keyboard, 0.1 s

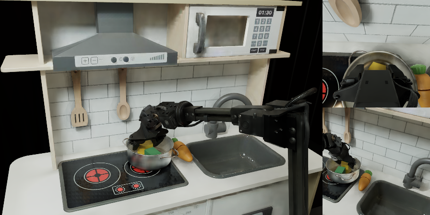R -30 374 669, -23 79 56, 92 -1 40, 45. Camera 476, 1 38 93, 100 -3 0

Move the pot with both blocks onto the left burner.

> a2 r18 s2 k1 l1 x18
